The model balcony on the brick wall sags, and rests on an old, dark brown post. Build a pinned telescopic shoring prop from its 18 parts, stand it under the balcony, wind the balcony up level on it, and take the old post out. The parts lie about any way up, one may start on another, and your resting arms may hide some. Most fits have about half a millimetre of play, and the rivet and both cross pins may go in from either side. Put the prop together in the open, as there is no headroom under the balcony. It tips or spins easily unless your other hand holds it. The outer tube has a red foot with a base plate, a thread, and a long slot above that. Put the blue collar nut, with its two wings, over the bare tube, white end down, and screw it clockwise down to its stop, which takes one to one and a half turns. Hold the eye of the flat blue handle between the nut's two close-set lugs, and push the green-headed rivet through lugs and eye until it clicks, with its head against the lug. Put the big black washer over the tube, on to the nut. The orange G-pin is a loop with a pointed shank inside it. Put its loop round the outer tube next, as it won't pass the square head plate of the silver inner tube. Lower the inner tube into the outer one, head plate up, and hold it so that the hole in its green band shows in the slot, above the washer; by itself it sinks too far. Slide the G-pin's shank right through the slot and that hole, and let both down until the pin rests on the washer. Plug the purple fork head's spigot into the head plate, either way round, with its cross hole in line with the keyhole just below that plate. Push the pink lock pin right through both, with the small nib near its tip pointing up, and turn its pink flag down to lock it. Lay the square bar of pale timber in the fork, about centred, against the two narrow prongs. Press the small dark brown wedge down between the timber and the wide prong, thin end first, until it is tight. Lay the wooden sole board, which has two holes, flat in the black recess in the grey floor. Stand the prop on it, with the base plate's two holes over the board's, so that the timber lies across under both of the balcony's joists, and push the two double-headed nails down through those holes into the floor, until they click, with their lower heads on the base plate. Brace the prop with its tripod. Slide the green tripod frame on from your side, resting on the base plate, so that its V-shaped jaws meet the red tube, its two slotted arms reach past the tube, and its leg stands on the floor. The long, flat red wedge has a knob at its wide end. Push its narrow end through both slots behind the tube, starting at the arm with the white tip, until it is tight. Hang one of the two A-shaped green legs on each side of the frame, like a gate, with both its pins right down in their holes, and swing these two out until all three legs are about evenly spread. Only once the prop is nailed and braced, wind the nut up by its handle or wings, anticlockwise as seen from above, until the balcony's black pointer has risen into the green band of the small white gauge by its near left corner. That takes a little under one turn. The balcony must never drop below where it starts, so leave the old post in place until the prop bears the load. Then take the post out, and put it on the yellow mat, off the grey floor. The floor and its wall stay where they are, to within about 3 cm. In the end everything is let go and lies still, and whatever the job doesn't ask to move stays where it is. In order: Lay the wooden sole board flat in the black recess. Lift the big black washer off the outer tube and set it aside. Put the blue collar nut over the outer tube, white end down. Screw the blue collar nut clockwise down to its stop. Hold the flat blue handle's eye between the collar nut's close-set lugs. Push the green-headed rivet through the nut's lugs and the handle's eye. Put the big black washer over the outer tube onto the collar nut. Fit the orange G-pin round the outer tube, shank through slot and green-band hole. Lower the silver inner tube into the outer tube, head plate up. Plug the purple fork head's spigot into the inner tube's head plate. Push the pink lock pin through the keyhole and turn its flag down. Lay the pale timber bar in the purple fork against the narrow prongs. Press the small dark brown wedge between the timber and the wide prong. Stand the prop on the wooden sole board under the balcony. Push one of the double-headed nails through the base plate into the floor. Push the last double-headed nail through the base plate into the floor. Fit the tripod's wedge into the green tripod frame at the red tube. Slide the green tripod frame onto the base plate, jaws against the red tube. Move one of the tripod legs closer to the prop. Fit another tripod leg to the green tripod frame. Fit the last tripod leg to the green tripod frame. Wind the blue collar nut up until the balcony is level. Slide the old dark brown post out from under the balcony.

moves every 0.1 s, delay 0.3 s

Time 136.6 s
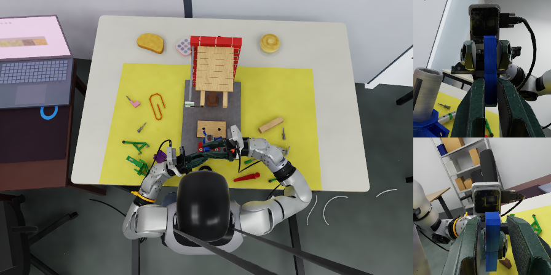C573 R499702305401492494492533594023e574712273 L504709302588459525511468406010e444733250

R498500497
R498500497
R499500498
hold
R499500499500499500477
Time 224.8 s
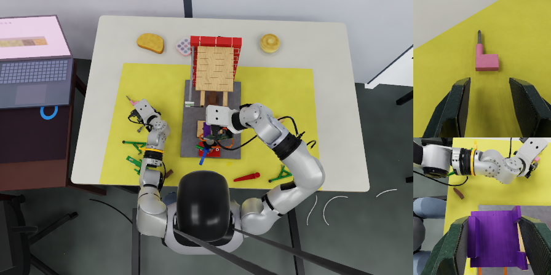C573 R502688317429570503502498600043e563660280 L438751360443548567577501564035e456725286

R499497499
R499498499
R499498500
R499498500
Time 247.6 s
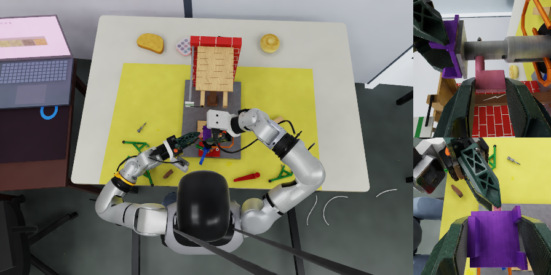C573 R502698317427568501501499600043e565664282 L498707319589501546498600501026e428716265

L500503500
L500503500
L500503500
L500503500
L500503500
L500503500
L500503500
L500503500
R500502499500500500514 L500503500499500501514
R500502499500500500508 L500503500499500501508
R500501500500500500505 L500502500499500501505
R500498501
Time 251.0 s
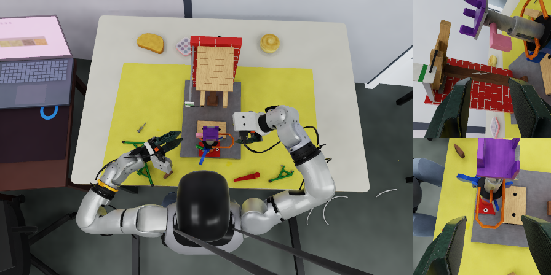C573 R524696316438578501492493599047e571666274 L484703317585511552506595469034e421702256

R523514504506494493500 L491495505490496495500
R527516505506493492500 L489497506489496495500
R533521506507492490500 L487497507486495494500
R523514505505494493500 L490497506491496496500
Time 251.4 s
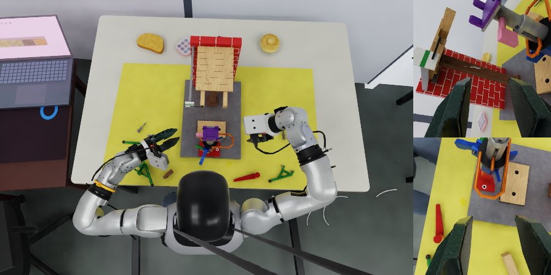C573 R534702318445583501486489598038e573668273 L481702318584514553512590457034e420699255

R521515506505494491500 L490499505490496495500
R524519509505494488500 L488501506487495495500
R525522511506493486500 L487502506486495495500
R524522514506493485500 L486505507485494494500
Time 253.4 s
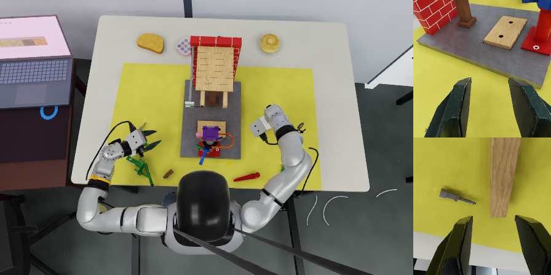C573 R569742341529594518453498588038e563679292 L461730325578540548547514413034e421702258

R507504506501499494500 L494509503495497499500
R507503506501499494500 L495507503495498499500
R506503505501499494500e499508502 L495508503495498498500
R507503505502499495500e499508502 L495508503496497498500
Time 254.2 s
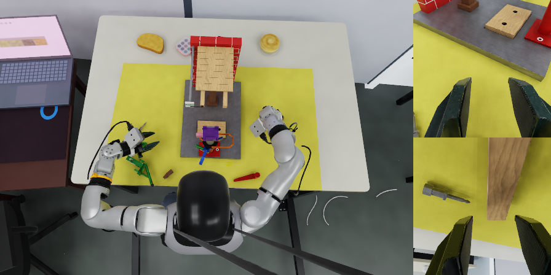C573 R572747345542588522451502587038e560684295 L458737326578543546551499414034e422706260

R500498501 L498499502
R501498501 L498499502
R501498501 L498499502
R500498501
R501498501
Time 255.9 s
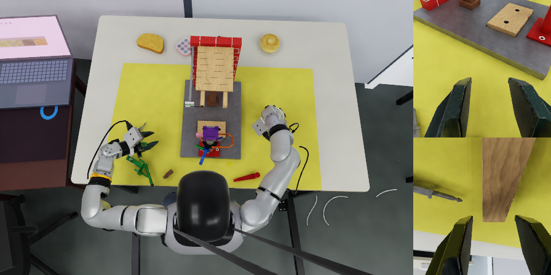C573 R576751348543587524450501587038e558688297 L458737326578543546552499414034e422706261

R501507501
R500504500
R499502499
R498503499
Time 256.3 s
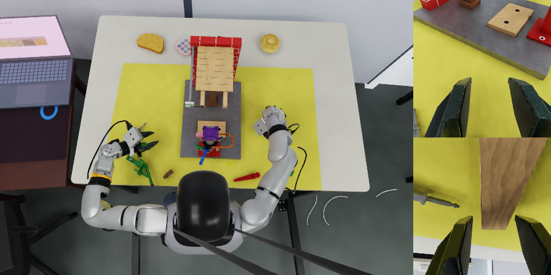C573 R577753349543587524450501587038e557691297 L458737326578543546552499414034e422706261

R498503498
R499503498
R499502499
hold
hold
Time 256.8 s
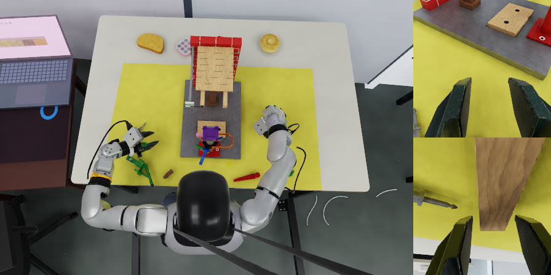C573 R577754349542587524450500587038e556692298 L458737326578543546552499414034e422706261

hold
hold
R500500500500500501462
R500500500500500501462
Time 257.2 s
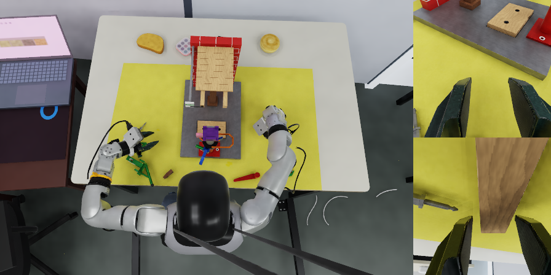C573 R577754349542588524450500587038e556692298 L458737326578543546552499414034e422706261

R500500500500500500477
R500500499500501500479
R500500499500501500479
R500501499500500500479
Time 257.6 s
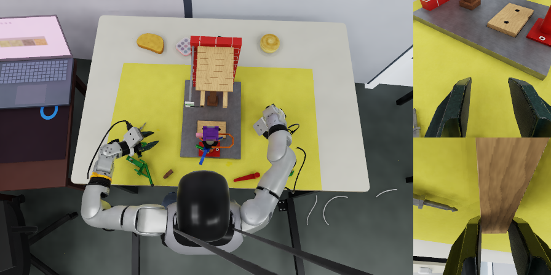C573 R577754349541588524450500587022e556692298 L458737326578543546552499414034e422706261

hold
hold
hold
hold
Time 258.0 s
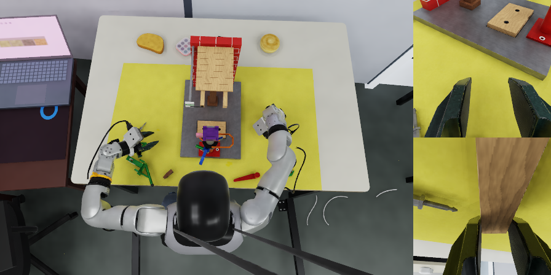C573 R577754349542588524451500587022e556692298 L458737326578543546552499414034e422706261

R499487499500499500490
R498473499500498500490
R493467498501490500490
R488469496501483499490
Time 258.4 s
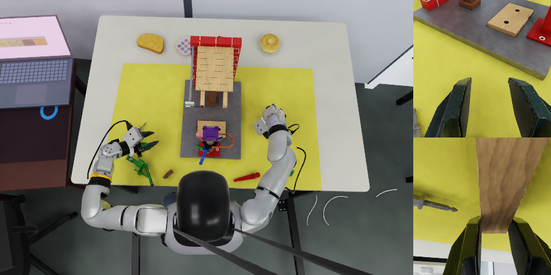C573 R577754349541588524451499587022e557691297 L458737326578543546552499414034e422706261

R483474494501478499490
R479476494501476499490
R479476494501476499490
R480476494501476499490
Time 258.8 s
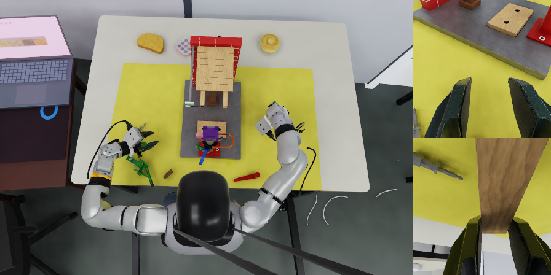C573 R575742348537588530441498581022e562681293 L458737326578543546552499414034e422706261

R479476495501475499490
R479476495501475499490
R479475495501475499490
R479474494501475499490
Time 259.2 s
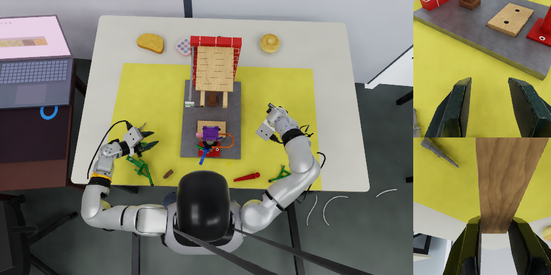C573 R569733345528587541421497562022e566674287 L458737326578543546552499414034e422706261

R479474494501475500490
R478473495502475500490
R478473495502476500490
R479472494502476499490
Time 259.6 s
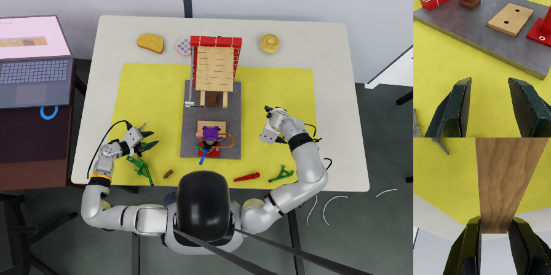C573 R563724343515586548407496537022e569669281 L458737326578543546552499414034e422706261

R480472494502476499490e502498495
R481471495503476500490e501498497
R480470495503476500490
R480469495503476500490
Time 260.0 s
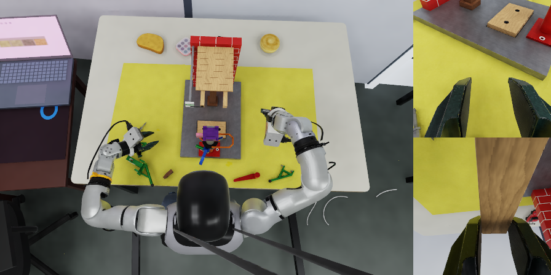C573 R557715340501586551401495509022e570667277 L458737326578543546552499414034e422706261

R480471494503477499490
R478473493502477499490
R476475492502477499490
R475476492503477499490
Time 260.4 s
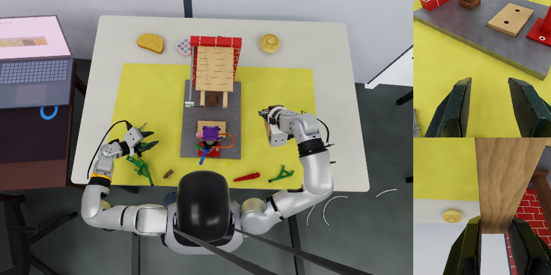C573 R551705337485584551402494480022e570665276 L458737326578543546552499414034e422706261

R474477491503477499490
R471479489503476498490
R468482488502476497490
R467484487502476497490
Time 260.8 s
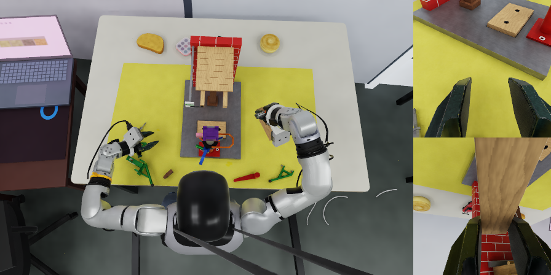C573 R543697334471583547411494455022e568663276 L458737326578543546552499414034e422706261

R464487486502476498490
R462488485503476498490
R460489483503475498490
R459490483503475498490
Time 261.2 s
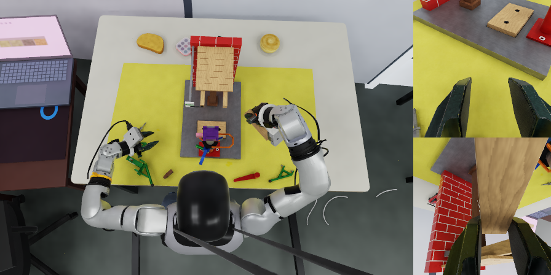C573 R533691329460583538427496432022e565660277 L458737326578543546552499414034e422706261

R473493489502483498490
R472493489502484499490
R468492487502481499490
R460491483502477498490
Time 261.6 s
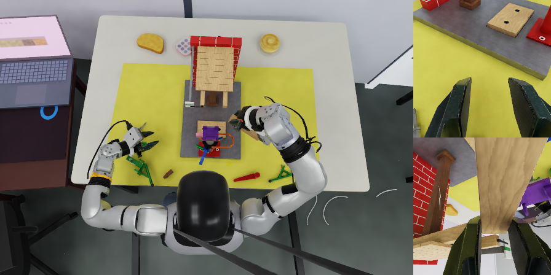C573 R521688324453584528448499415022e562657278 L458737326578543546552499414034e422706261

R460490483503476498490
R474492489502484499490
R477493492502486500490
R477494493502487500490e485492500
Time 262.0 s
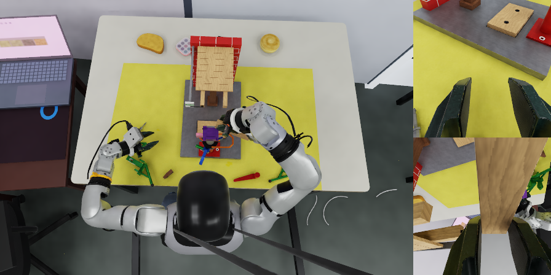C573 R510686318450585517468500405022e558655280 L458737326578543546552499414034e422706261

R475495492502485500490e483491500
R484497495500491500490
R490504500499494500490
R492506504499496499490
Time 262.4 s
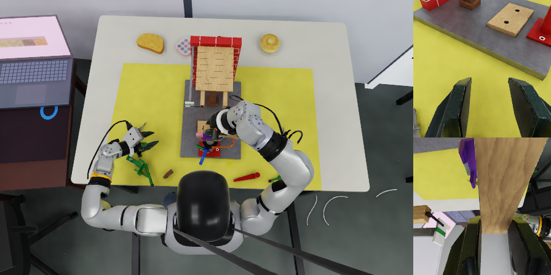C573 R502685315449586510486503401022e553653281 L458737326578543546552499414034e422706261

R492508504499496499490
R494507505499497499490
R495507505499497499490
R495506505
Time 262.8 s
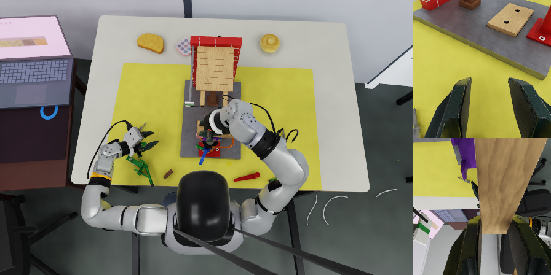C573 R499686314449586505493502400022e550651281 L458737326578543546552499414034e422706261

R495506505499498499490
R496505504500498499490e492497501
R497503503e493497499
R498500502
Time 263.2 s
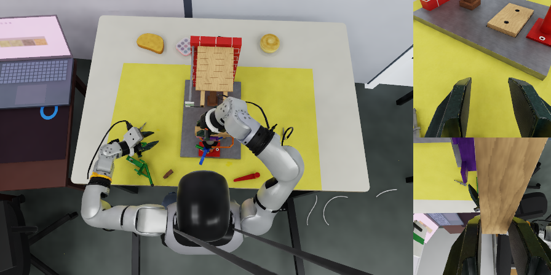C573 R497689315451587501497499400022e547652284 L458737326578543546552499414034e422706261

R498500501
R497499501
R497499501
R497499501
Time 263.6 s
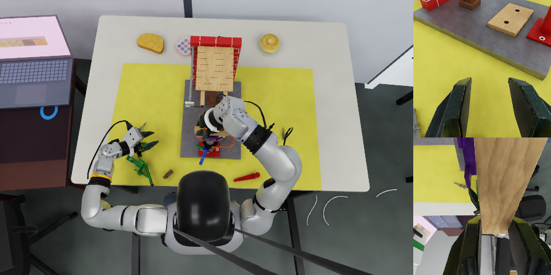C573 R497690316452588500498499400022e546652284 L458737326578543546552499414034e422706261

R498498501
hold
hold
hold
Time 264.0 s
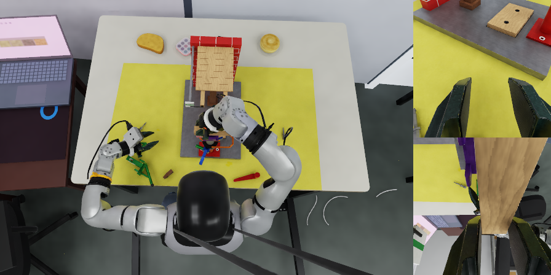C573 R496690316452588500499499400022e546652284 L458737326578543546552499414034e422706261

hold
R499506501501499500490
R499511503502499499490
R499511501
R500510500
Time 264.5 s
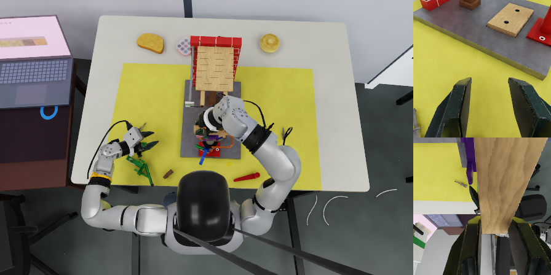C573 R496690317452588501498500400022e545652284 L458737326578543546552499414034e422706261

R500509500
R501509500
R501508501
R501508502
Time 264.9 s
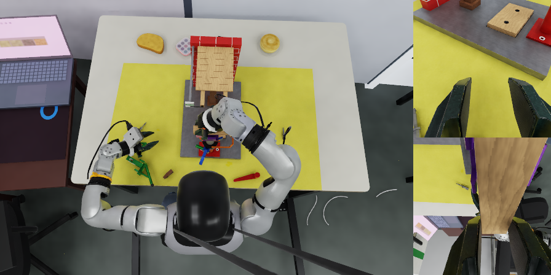C573 R495694317453588502499501400022e546653285 L458737326578543546552499414034e422706261

R500507502
R500506501
R501504500
R501503499
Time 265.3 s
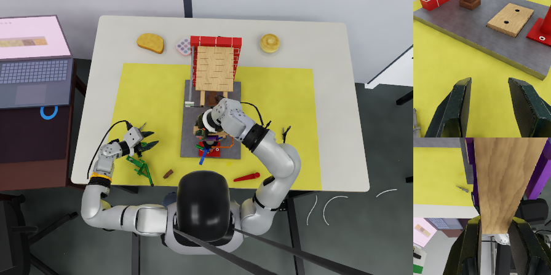C573 R496696318453588501499501400022e546654286 L458737326578543546552499414034e422706261

R501502499
hold
hold
hold
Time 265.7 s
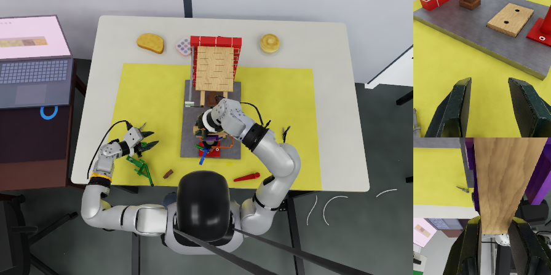C573 R495697318453588501500501400022e546654286 L458737326578543546552499414034e422706261

hold
hold
hold
R500501500500501500514
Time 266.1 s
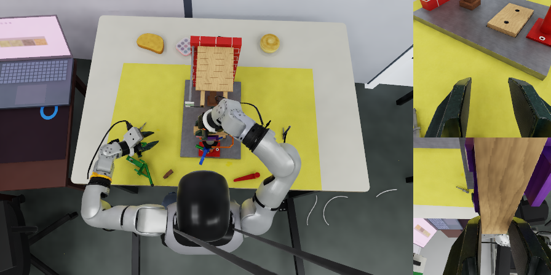C573 R496697318453588501500501400022e546654286 L458737326578543546552499414034e422706261

R500501500500501500512
R500500500500500500509
hold
hold
hold
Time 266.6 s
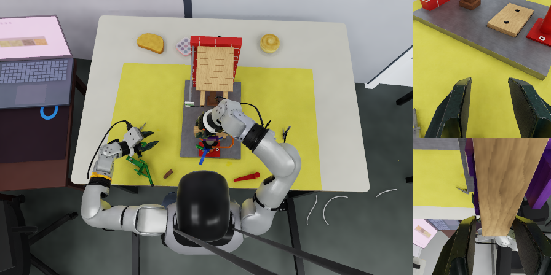C573 R496698318453588502499501400032e547654286 L458737326578543546552499414034e422706261

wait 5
R505490500500500500506
R510481499500500500506
R502477497499501505500
R491479493496502510500
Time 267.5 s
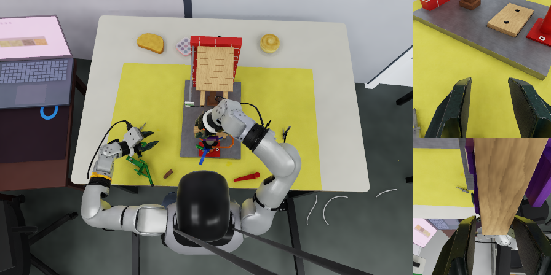C573 R495697318452588501500501400033e547654286 L458737326578543546552499414034e422706261

R475483488494502516500
R465484484493502519500
R473490488494501514500
R472492487493502514500
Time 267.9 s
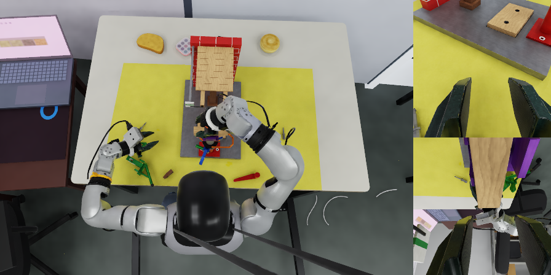C573 R495690317445584500499499400037e548653284 L458737326578543546552499414034e422706261

R467491488492503516500
R462490487490506519500
R462489489489507519500
R465489492488509518500
